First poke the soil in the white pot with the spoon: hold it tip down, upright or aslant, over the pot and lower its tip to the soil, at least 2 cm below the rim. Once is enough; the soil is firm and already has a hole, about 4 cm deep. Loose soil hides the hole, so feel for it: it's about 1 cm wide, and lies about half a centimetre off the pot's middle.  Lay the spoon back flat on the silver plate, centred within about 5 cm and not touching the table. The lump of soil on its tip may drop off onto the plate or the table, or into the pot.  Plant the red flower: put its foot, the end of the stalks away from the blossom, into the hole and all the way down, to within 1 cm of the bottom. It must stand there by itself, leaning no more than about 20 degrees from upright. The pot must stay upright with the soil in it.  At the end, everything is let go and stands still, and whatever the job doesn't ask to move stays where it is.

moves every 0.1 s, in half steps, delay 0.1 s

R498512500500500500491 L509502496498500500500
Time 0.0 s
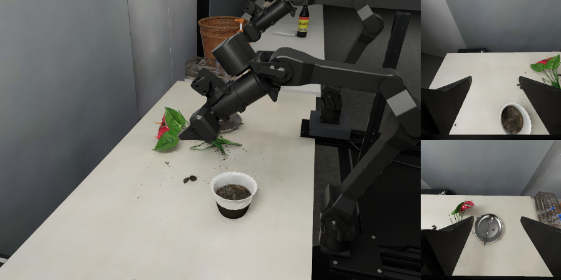C530 R526584567425563519525500597086 L486591418426562524528497596087

R499524496498502498491 L516502491494500499500
R498520498 L514502492
R498518498500502498494 L514502492496502499500
R496522497500502498490 L518502489496502499500
R497530495 L523502488494502499500
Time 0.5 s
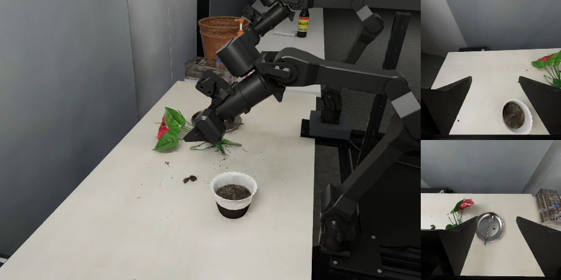C530 R526590566427565520526500597065 L490592416426564522529500596087

R498528498498502498500 L521502487494502499500
R496530497 L521502487492500499500
R497524495498502500500 L520504489494500499500
R497528495498502498491 L520500489494502499500
R498526498498504498491 L521502487494502499500
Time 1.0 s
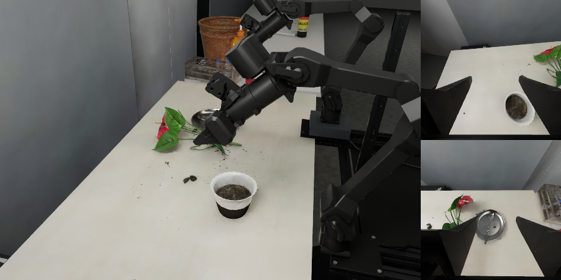C530 R525597565428567520528501596060 L495593413428566519530505595087

R498530498 L523502488494502499500
R498528498498502498500 L523502488494500499500
R496530497 L523502488492500499500
R496530497498502498500 L521502487492500501500
R497528495 L521504487494502499500
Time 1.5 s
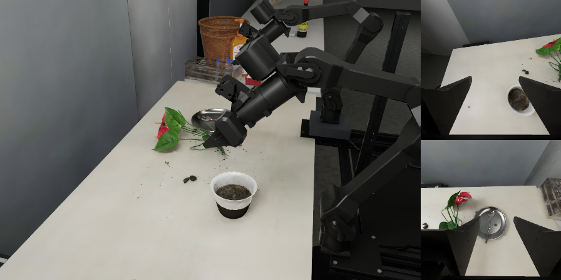C530 R525605565430568521529501596060 L500593411429568517531510594087

R496526497498504498500 L520504489494502499500
R496526497498504498491 L522502490494502499500
R496530497498502498491 L522502490494502499500
R498530498 L521502487494500499500
R496528497500502498500 L521502487492502499500
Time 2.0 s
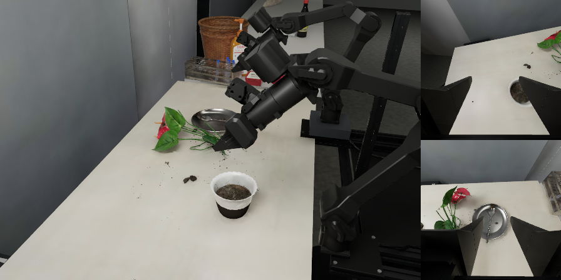C530 R524612564432570522531501595052 L505594408430570514533514593087

R497530495499504496500 L521502487494502499500
R496532497 L523502488494502499500
R496530497 L523504488494500499500
R496526497498502498500 L520502489492500499500
R498528498498502498490 L520502489492502499500
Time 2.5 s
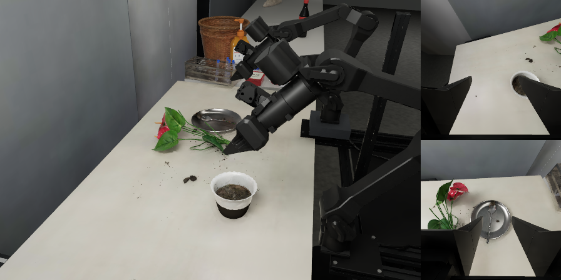C530 R523619563434572522533501594052 L511595406431572511534519592087

R498528498498504498490 L523502488494502499500
R496530497 L521502487494500501500
R497528495498502498500 L521504487494500499500
R496530497 L522504490494502499500
R496530497499502496500 L523502488494502499500
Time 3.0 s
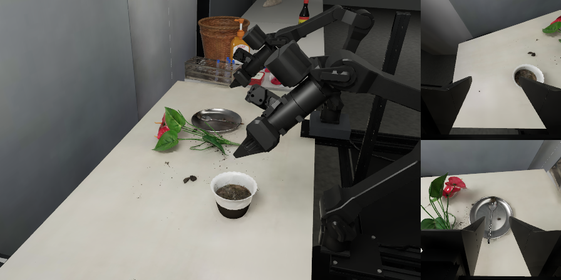C530 R523626562436574523535501594043 L516596403432573508536523590087

R496528497 L520502489494502499500
R499528496500502498500 L518502489494500499500
R498528498498502498491 L520502489492502499500
R496528497498502498491 L523504488492502499500
R497530495 L523502488494502499500
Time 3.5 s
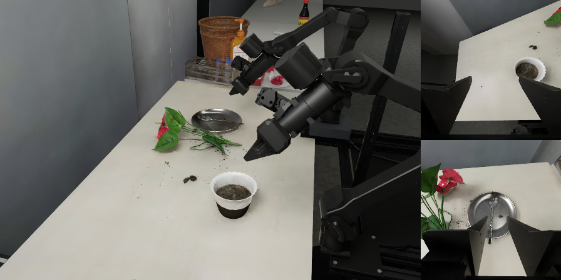C530 R522633562438575523537502593032 L521596401433574505538528588087

R496530497498504498500 L521502487494500499500
R496530497 L523502488494500499500
R497528495498502498500 L520504489494502501500
R496528497 L523502488494502501500
R496526497498502498500 L520502489494502499500
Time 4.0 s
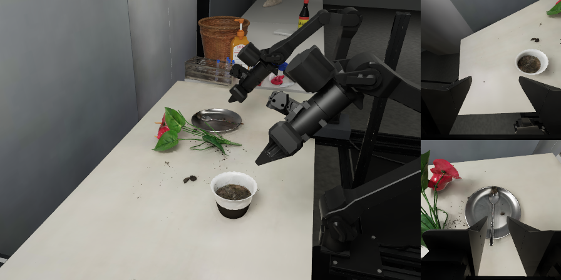C530 R522641561440577524539502592035 L526597398433575502539532586087

R498516500 L513502494
R498514498 L511500494496500499500
R496516497500502498500 L514500492
R498520498 L514502492496502499500
R498518498 L514502492494502499500
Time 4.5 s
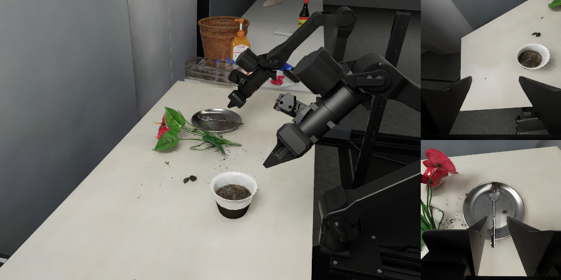C530 R522646560442578525541501591035 L530597396434575500539535585087

R496514497 L513502494
R498516498498502498500 L511500494
R498512500 L509500496498500502500
R498510500 L509500496
R498510498 L509500496496500499500
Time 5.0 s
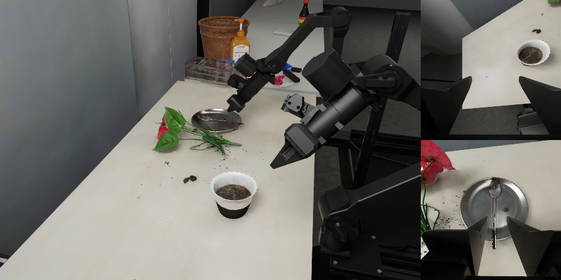C530 R521649560443579525542502591035 L533597395433575498540537584087

R498508498 L507498495
R498508498 L507500497
R500510498500502498500 L507500495
R498506500 L506500499
R496504499 L505500497498502500500
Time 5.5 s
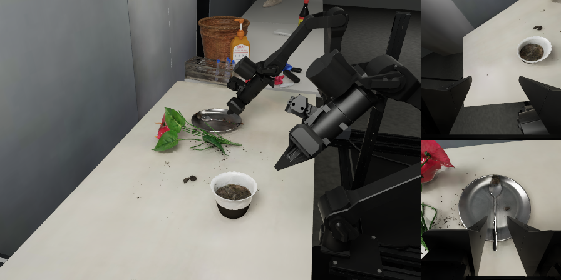C530 R521652559444579525542501591035 L534598394434575498540538583087

R498508500 L505500495
R498506500 L507500497498500500500
R498508498 L507500497498500502500
R498508498498500500500 L507500495
R500510498 L507500495496500499500
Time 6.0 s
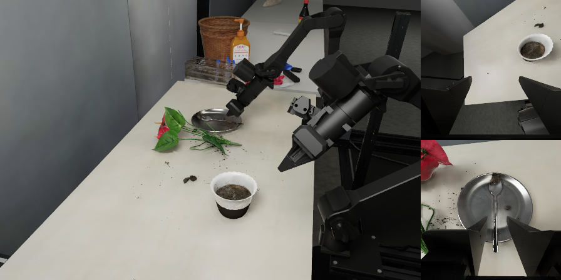C530 R521654559444579525542501591035 L536598393434575496541540582087

R498508498 L506498499
R500506500 L504498499
L500498498
hold
hold
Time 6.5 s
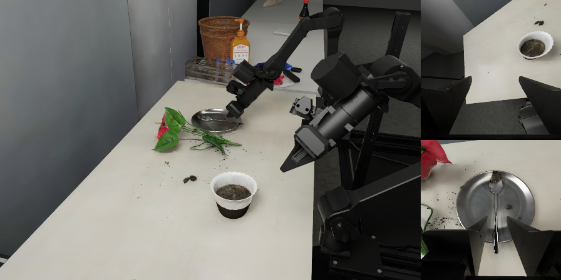C530 R521655559444579525543502590035 L537598393435575495541541582087

hold
hold
hold
hold
hold
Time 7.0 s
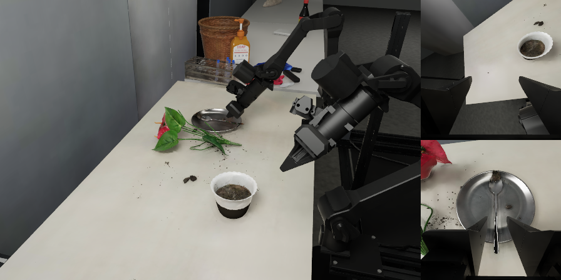C530 R521655559444579525543502590035 L537598393434575495541541582087

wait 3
R495504503
R489508504
R487512506
R485512505
R485512505
R486510508
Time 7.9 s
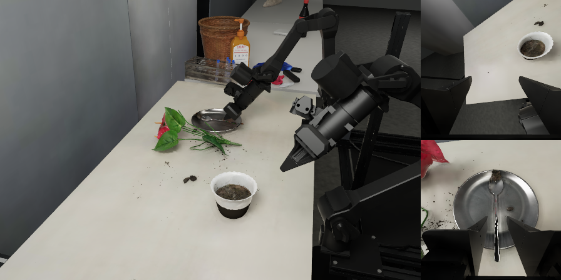C530 R518658560444579525543502590035 L537598393434575495541541582087

R486508508
R491506504
R493506503
R491506503
R491506503
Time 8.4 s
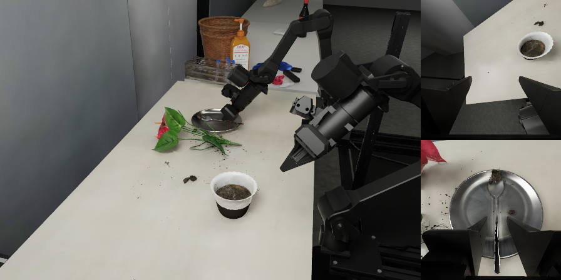C530 R516660562444579525543502590035 L537598393434575495541541582087

R491504503
R493506503
R491506503
R491506503
R491504504
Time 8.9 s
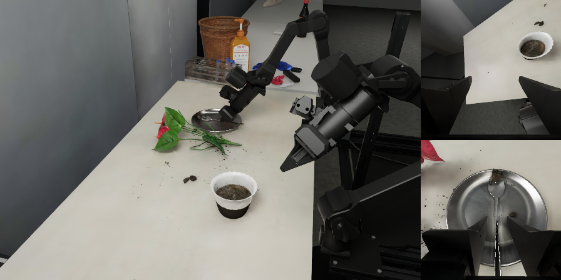C530 R515661562444579525543502590035 L537598393434575495541541582087

R491504503
R494504501
R493504503500502500500
R493504503
R491504503
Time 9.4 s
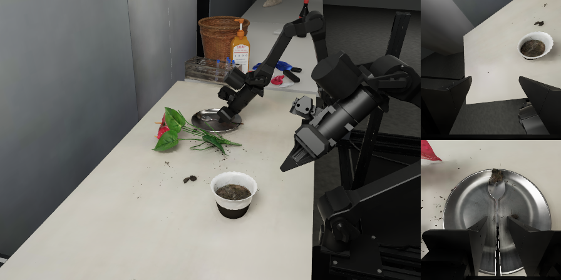C530 R513663563445580525543502590035 L537598393434575495541541582087

R493504503
R496502501502500500465
R498500502500500502465
R498498500500500502481
hold
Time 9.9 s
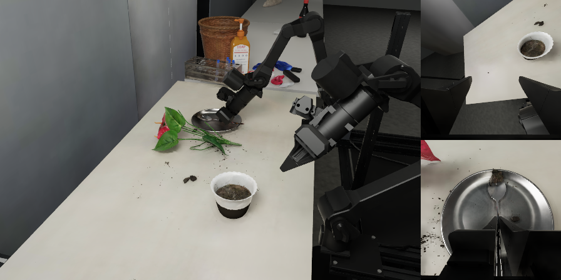C530 R512663564444579525544502590003 L537598393434575495541541582087

hold
hold
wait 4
R500494498498500498497
R501486496496500497497
R501472494491504496497
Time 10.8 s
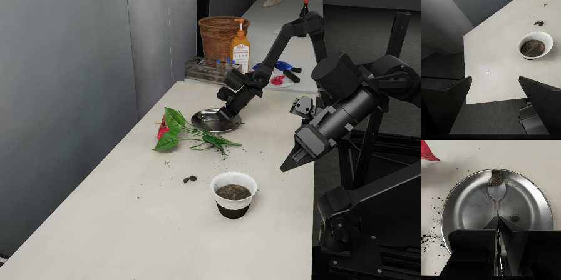C530 R512663563445580525544502590003 L537598393434575495541541582087

R502460490487506496497
R507452483481508493497
R508450477477508490497
R509452471472512487497
R510456467468514486497
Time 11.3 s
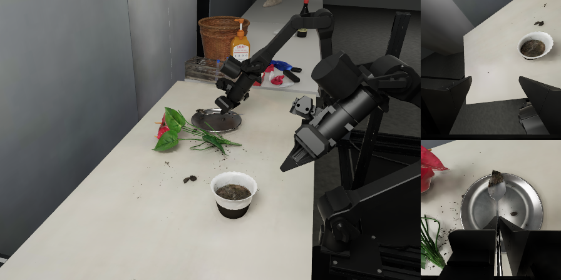C530 R514652559454587515551513585003 L537598393434575495541541582087

R513460462466514486497
R513458460466514486497
R515452452468512486497
R518446446468512486497
R522434433470512486497
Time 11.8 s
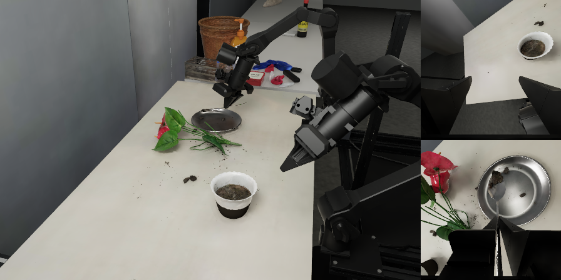C530 R518640547466594494564528572003 L537598393434575495541541582087

R526428423472512487497
R524428411474510489497
R523434407475510490497
R514458431485506493497
R507478459492504497497
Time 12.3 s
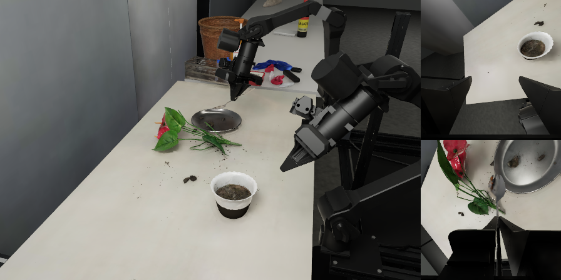C530 R522625528473594478573535559003 L537598393434575495541541582087

R505490474494502499497
R503490472494500499497
R503488470494502499497
R503488472496502497497
R505490472496502497497
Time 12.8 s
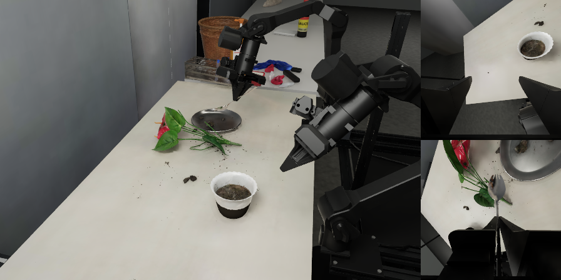C530 R524622520474593474574536556003 L537598393434575495541541582087

R505492474496502499497
R503492472494502499497
R503492470494502499497
R501492472496502497497
R503494472496502497497
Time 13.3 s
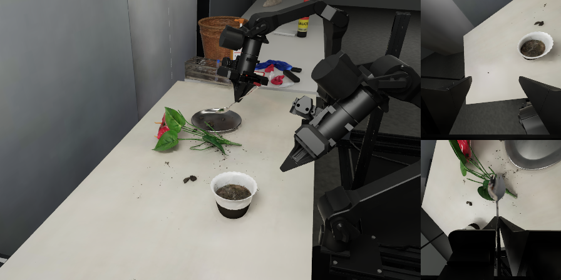C530 R525620513476593471576537554003 L537598393434575495541541582087

R503492470
R503494470496502499497
R503494470494502499497
R503494472
R501496472496502497497
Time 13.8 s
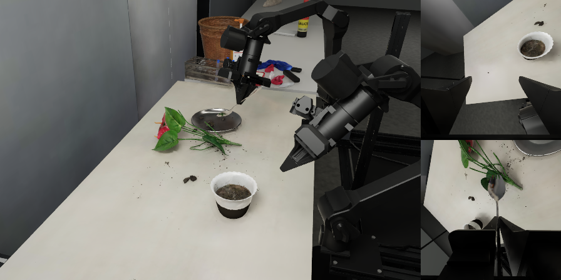C530 R526618505476592468577538551003 L537598393434575495541541582087

R501494470
R501494470496502499497
R503496470494502499497
R501498472
R501496470496500497497
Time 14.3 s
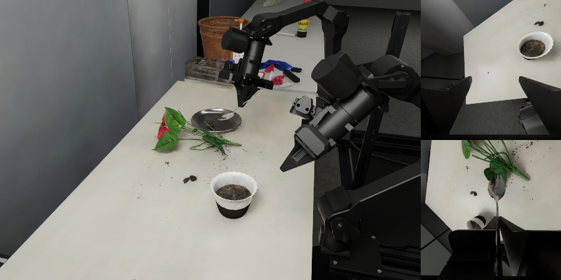C530 R526618498477591466578538549003 L537598393434575495541541582087

R502494468496502499497
R503496470496502499497
R503498472496502497497
R501498470
R499498469496502499497
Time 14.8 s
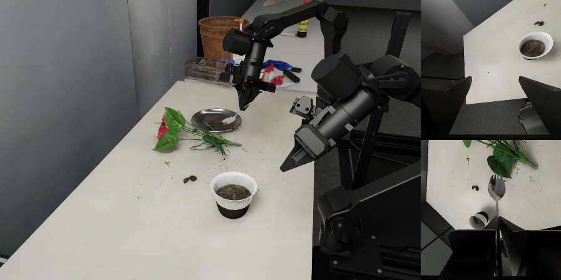C530 R527617490478591464579538547003 L537598393434575495541541582087

R501498470496502499497
R501496472496502499497
R503496470496500499497
R501498470496502499497
R501498470496502497497
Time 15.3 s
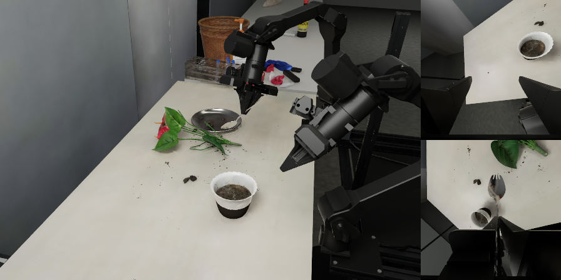C530 R527616484478590462580539545003 L537598393434575495541541582087

R502498468496500497497
R501498470496500499497
R501498472494502499497
R501498470
R501498470496502497497
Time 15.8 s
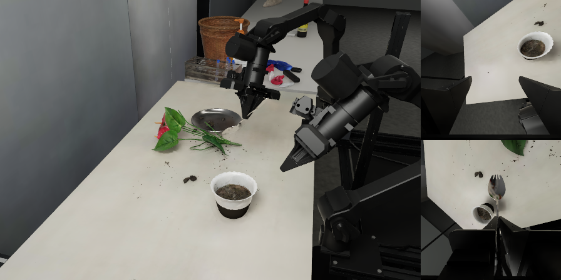C530 R528616475479589459581539543003 L537598393434575495541541582087

R502498468
R503498470496502499497
R501498470
R501500484
R501500482498500498497
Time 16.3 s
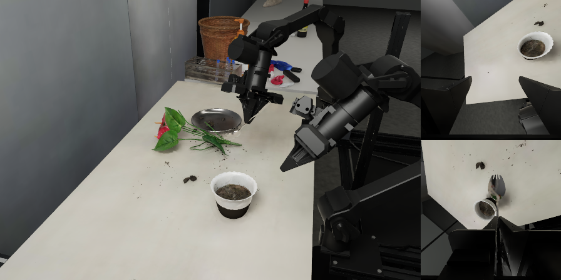C530 R529616468480588457582539541003 L537598393434575495541541582087

R498498477496502497497
R501498470494502499497
R501498470
R504498468496500499497
R501498472496502497497
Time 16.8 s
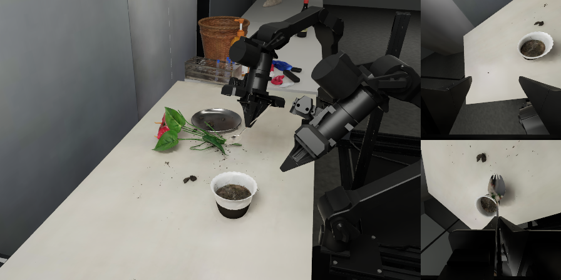C530 R529616462480587455583540539003 L537598393434575495541541582086

R501498470
R501496470496502499497
R501498482
R499500482
R500498476496502499497
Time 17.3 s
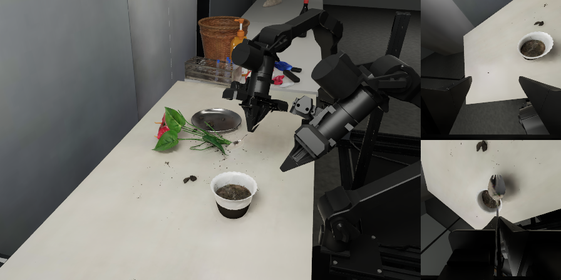C530 R529616456480586453584539537003 L537598393434575495541541582086

R503498470
R501498470496502497497
R500496467496500499497
R501498470496502497497
R501498470496502497497
